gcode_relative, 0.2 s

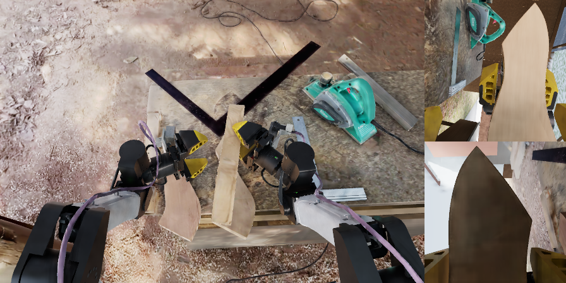R 401 -74 199, 72 69 -7, -6 -4 -100, 61. L 370 15 174, 37 -93 -8, 16 -3 99, 94. Camera 45 5 814, 48 -2 -88, -4 -100 0

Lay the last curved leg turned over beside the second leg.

T1 G91 G1 X0.2 Y0.3 Z0.1 A0.1 B0.1 C0.1 S21.4
T2 G91 G1 X0.0 Y-0.3 Z0.2 A0.0 B0.0 C0.0 S93.9
